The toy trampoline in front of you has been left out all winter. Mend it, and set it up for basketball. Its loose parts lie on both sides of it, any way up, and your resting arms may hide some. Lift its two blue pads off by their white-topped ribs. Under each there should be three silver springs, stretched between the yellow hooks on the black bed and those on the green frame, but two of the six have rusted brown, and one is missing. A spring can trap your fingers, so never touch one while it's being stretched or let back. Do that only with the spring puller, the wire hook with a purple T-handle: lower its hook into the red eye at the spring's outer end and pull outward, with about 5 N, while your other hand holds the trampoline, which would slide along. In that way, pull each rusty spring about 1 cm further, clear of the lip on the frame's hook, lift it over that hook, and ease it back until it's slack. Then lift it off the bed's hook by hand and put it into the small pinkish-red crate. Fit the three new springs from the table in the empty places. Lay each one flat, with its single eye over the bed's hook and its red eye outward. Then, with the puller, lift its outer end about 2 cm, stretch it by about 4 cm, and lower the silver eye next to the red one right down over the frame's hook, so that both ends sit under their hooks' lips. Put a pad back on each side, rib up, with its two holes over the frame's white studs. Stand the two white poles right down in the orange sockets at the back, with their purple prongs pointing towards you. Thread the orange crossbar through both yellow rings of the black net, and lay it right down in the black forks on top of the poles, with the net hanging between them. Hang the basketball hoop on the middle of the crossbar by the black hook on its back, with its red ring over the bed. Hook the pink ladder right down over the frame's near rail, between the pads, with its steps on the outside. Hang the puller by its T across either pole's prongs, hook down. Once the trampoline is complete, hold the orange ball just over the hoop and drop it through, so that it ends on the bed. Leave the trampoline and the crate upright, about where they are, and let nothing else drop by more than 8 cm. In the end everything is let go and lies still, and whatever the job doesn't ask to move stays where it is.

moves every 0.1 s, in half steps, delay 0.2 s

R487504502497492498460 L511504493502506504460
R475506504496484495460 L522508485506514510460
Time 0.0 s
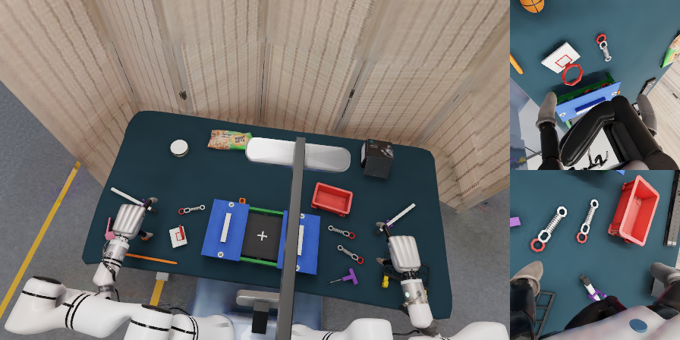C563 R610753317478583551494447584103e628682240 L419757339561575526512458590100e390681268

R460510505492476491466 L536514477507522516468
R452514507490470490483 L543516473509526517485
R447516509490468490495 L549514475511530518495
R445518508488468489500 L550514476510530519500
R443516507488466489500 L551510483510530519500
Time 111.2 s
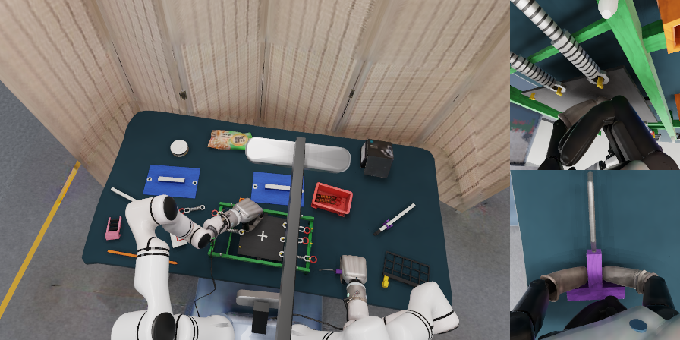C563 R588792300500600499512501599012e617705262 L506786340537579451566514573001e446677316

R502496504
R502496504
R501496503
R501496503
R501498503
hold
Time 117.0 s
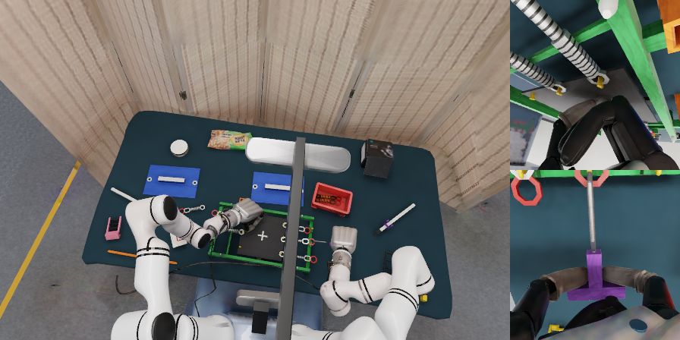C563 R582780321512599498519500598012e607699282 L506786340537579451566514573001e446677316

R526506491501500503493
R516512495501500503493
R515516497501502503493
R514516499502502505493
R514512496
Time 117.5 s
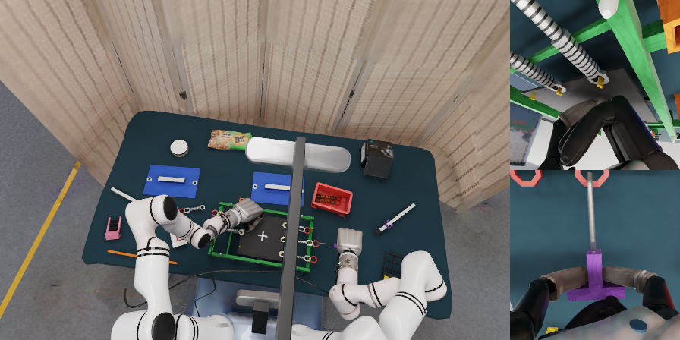C563 R585782320506600499518500598012e611697278 L506786340537579451566514573001e446677316

R515510497500502500493
R514514496499502502493
R515514494499502502493
R515514494499502502493
R515516494501502503493
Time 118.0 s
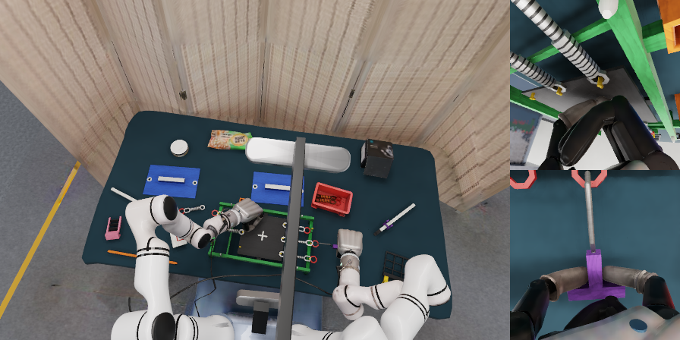C563 R585785320501600500518500598012e612697276 L506786340537579451566514573001e446677316

R516512493
R516506493
R516506493
R516506493
R516504493
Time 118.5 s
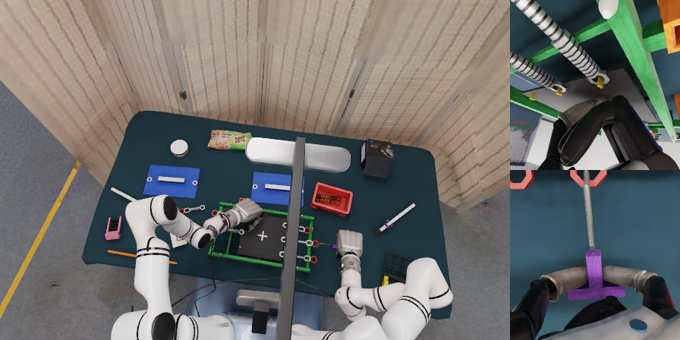C563 R585786320498600501518499598012e613698275 L506786340537579451566514573001e446677316

R516504493
R516504493
R516504493
R515504494
R515504494
R512502495
R504498500
R503498502
R503498502
hold
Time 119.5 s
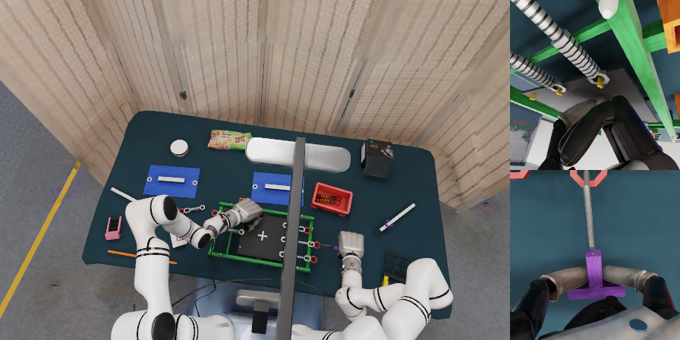C563 R586787319500600500519500598012e613698275 L506786340537579451566514573001e446677316

hold
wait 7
R500500500499502490492
R500500500496504479492
R491502500497504489492
R493502501
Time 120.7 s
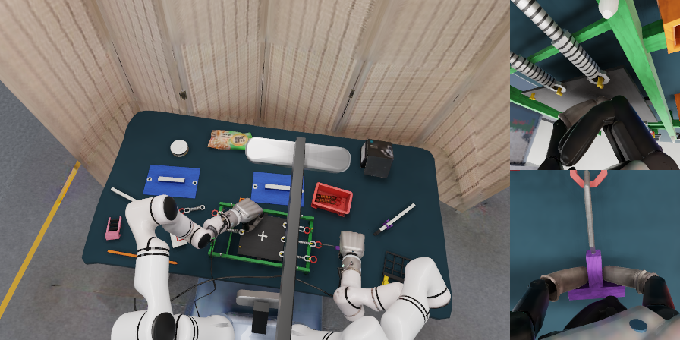C563 R587787319508600498521500598012e612700276 L506786340537579451566514573001e446677316

hold
hold
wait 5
R495502502501500503492
R490502501502498505492
R486508501502498513492
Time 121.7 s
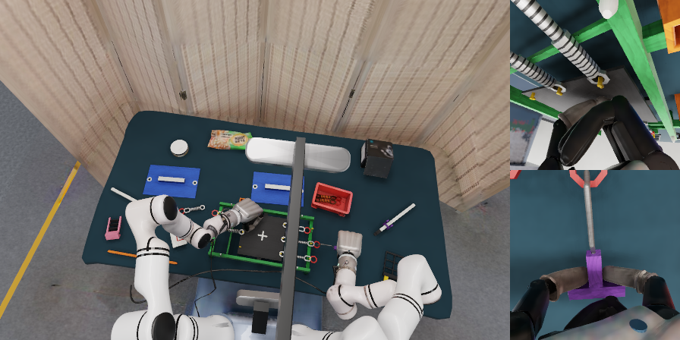C563 R586787320507600499522500598012e610701277 L506786340537579451566514573001e446677316

R486512501503498515492
R488518500502498522492
R484522500504498530492
R482522499504496530492
R480522498503494527492
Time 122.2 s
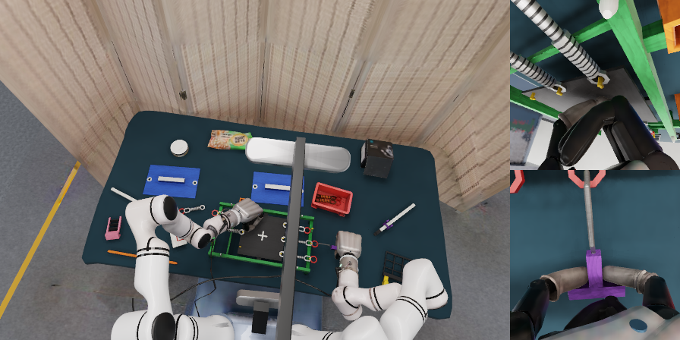C563 R584791320488599503523500597012e613700273 L506786340537579451566514573001e446677316

R482504499502496517492
R486488497500496504492
R487472499
R490464501
R492456502
